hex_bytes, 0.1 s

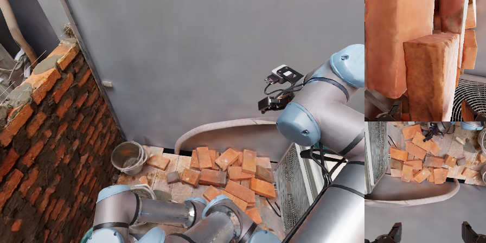R 295 477 428, -1 88 47, -100 -2 2, 88. L 291 1418 376, 76 39 52, 22 -91 36, 88. Camera 1493, -2 78 63, 100 3 0

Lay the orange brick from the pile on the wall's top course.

8008008008008008000008017FF81D800800800000
